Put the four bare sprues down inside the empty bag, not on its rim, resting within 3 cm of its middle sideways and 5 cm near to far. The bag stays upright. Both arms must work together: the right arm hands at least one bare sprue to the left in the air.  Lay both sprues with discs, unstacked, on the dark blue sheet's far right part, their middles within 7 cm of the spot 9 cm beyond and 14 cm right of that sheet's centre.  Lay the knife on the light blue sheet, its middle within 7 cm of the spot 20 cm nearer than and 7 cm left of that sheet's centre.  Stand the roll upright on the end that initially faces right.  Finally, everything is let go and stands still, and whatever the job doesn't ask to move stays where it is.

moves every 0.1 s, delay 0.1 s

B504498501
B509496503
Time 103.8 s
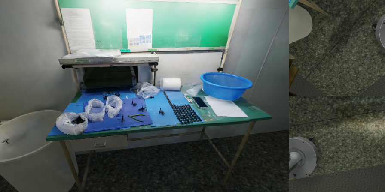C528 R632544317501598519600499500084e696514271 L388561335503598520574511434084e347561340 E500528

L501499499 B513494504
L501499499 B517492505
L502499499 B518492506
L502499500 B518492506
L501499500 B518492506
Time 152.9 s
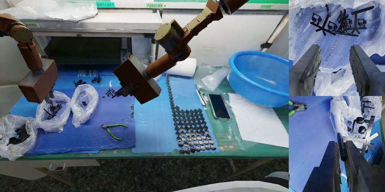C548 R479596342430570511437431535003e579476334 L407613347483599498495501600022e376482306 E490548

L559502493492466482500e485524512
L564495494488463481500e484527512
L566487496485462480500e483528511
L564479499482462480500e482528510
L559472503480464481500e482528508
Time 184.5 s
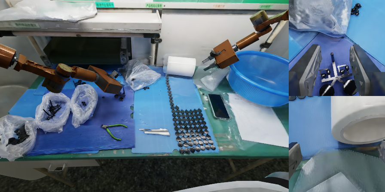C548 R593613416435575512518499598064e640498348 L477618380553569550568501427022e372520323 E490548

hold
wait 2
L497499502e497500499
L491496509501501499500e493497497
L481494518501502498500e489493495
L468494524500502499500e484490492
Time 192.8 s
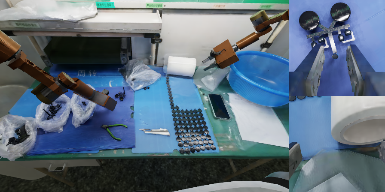C548 R593613416435575512518499598064e640498348 L462631356520590538589499455029e401495317 E490548

L500500500500500500509
hold
hold
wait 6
L499487497e505484491
L496461492e509457473
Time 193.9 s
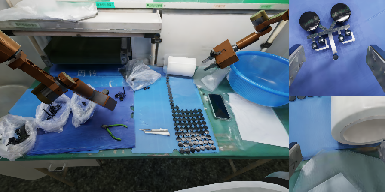C548 R593613416435575512518499598064e640498348 L462630356520590538589499454050e401493316 E490548

L496453492e508452467
L498473497e504474481
L499494500
hold
hold
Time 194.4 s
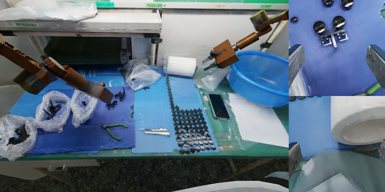C548 R593613416435575512518499598064e639500349 L461617354521590538589499454050e404480308 E490548

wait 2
R485516504e490511509
R457546508e473532524
R451555505e470538526
R473531500e483521513
R494508499
hold
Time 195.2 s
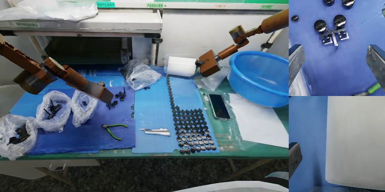C548 R577629418434574512517500598064e631510356 L461617354520590538589499455050e404480308 E490548

hold
hold
R500500500500501500460
R500500500500501500460
R500500500500500500460
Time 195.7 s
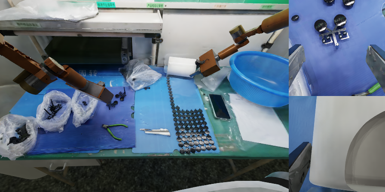C548 R578630418435575513518499598035e631510356 L461617354521590538589499454050e404480308 E490548

R500500500500500500475
R500500501500500500478
R500499501500500500479
R500499500500500500479
hold
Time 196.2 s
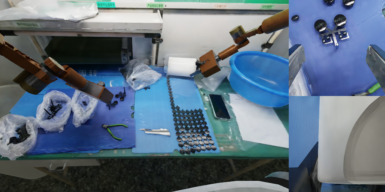C548 R578630418435575512518500598022e632509355 L461617354521590538589499454050e404480308 E490548

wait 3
R500487495500500504490e511493494
R497458480502501511490e535478479
R494434468504500517490e553468466
R493441473504500516490e545476469
R497471489502500508490e521491485
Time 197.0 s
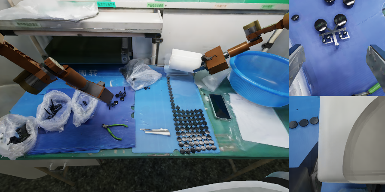C548 R577613408424563514519501598022e643502348 L461617354521590538589499454050e404480308 E490548

R499493498
hold
hold
hold
R487499486498497503490e498501502
R456499452493490512490e491507508
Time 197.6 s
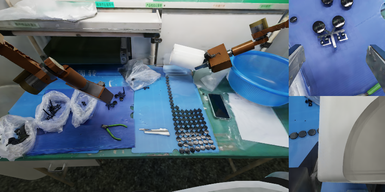C548 R576609406421559514519501598022e647501345 L461617354521590538589499454050e404480308 E490548

R427492416487484522490e483516515
R416478397482483529490e479522519
R426464402482486532490e478525519
R446460424485492529490e481523516
R469472455490497518490e487515510
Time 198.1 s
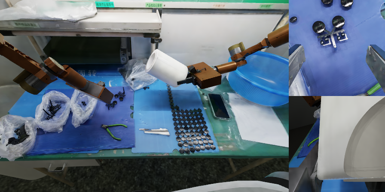C548 R540598363403517482487527595022e639509352 L461617354521590538589499454050e404480308 E490548

R489489485496499507490e496506503
R498497497
hold
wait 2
L510495498499501497500e498499499
L534482492498503489500e485501500
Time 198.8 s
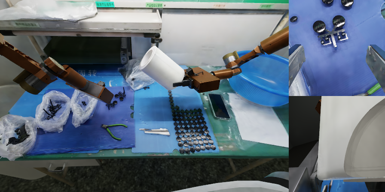C548 R535593356402506480482532593022e637512354 L462617353521590538589498454050e402481308 E490548

L561461485498505479500e466505502
L575438480497507471500e451509502
L574417478497508468500e443512501
L561403479499508468500e442515498
L543403482500507471500e446515495
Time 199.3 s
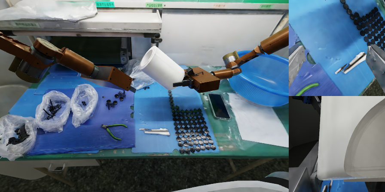C548 R535593356402506480482531593022e637512354 L494587344562573529573459446050e383484308 E490548

L524418486501505477500e457513494
L510448492501503486500e473508495
L502479498501502495500e490503497
L500496500
hold
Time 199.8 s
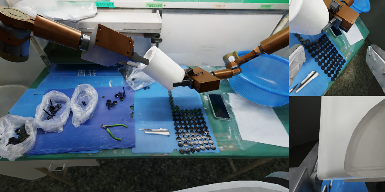C548 R535593356402506480482531593022e637512354 L504558339582551525555440441050e366489307 E490548

hold
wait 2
L504500512500500498500e500510506
L508504540501501494500e498535520
L507513560500500491500e495556528
L502516551499499492500e495551522
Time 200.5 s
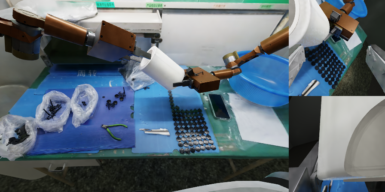C548 R535593356402506480482531593022e637512354 L506559350585546524550438440050e366496311 E490548

L499510523499499496500e496527510
L499503504
hold
hold
hold
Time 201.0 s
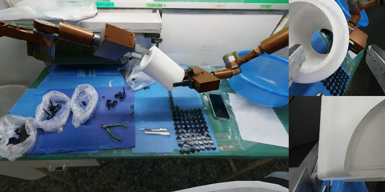C548 R535593356402506480482531593022e637512355 L506563360587542525548435441050e366509317 E490548

L513505503e513504506
L538515507e535515517
L545518505e540518519
L525511500e522509509
L506503499
hold
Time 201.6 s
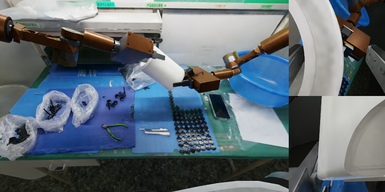C548 R535593356402506480482531593022e637512354 L520568361587542524548435441050e377514322 E490548

hold
hold
L500500500500500500460
L500499500500500500460
L500499499500501500469
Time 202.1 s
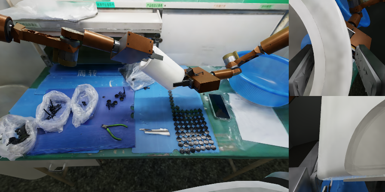C548 R535593355402505479482530593022e637512354 L519568362587542525548435441025e377514322 E490548

L500499499500500500483
L500500500500500500483
L500500500500500500483
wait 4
R500500500500500500523
R500500500500500500523
R499500500500500500516
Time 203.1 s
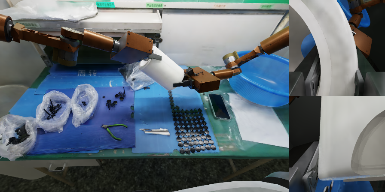C548 R535593355402505479482531593036e637512354 L519568362587542525548435441017e377514322 E490548

hold
hold
hold
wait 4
R526498508e514496494
R576496519e538492482
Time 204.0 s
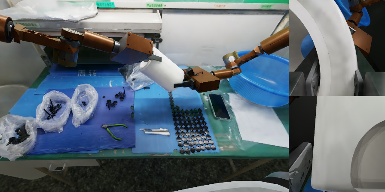C548 R536592356402504479482531593045e638512354 L519569361587543524548435441017e377514322 E490548

R588496518e543492478
R547498507e524496487
R510499500
hold
hold
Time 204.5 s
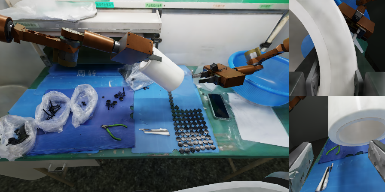C548 R560591361402505480482531593045e650510348 L519569361587543524548435441017e379513322 E490548

hold
L504502497501502501490e505495499
L513508489505508505490e519486499
L522516480509515510490e536474497
L525524474513521515490e551465494
L520532473516525519490e562459488
L510536478517526523490e569456480
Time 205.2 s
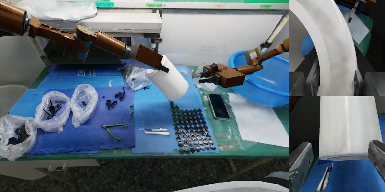C548 R560591361402505480482531593045e650510348 L527578353583555510540453421017e394503320 E490548

L496536486517526526490e571457472
L482529495517525528490e569461466
L471520506515520527490e562468463
L469510510513516524490e553475465
L472502512510511520490e539483471
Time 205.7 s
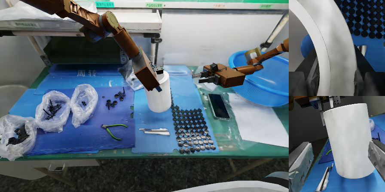C548 R560591361402505480482531593045e650510348 L519594348550587498513491401017e427484306 E490548

L482498508506506512490e523491482
L494497504503502504490e509496492
L500498501
hold
hold
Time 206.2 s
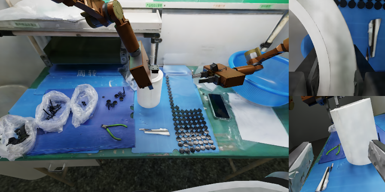C548 R560591361402505480482531593045e650510348 L513594351537593501505499400017e437480299 E490548

hold
L500511501e501506504
L500531501e503516512
L499535499e504518513
L499519498e502510507
L500504500
hold
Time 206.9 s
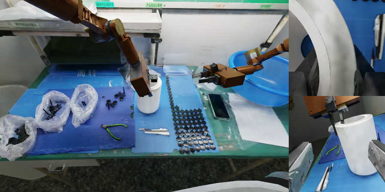C548 R560591361402505480482531593045e650510348 L513604351537593501505499400017e437485303 E490548

hold
hold
L500500500500500500528
L500500500500500500528
L500499500500500500519
hold
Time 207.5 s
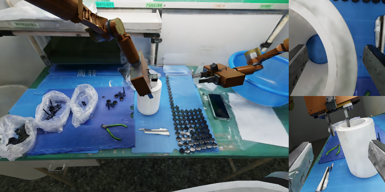C548 R560591361402505480482531593045e650510348 L513604351537593502505500400044e437485303 E490548

hold
hold
hold
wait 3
L495476502e495487492
L487431501e484463475
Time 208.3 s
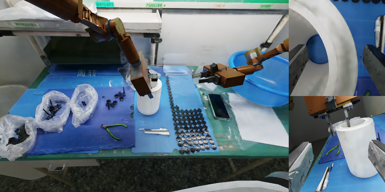C548 R560591361402505480482531593045e650510348 L513602351537593502505500400044e437484302 E490548

L485420499e481458470
L492456500e490478483
L498489502
hold
hold
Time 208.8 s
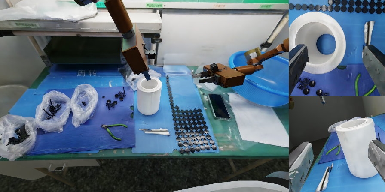C548 R560591361402505480482531593045e650510348 L509579352538592503505501400044e431472294 E490548

hold
hold
hold
hold
hold
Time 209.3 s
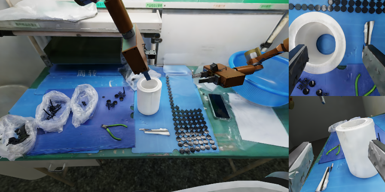C548 R560591361402505480482531593045e650510348 L509579352538592503505501400044e431472294 E490548

hold
hold
hold
hold
hold
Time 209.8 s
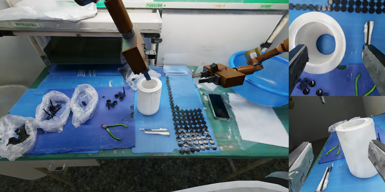C548 R560591361402505480482531593045e650510348 L509579352538592503505501400044e431472294 E490548

done
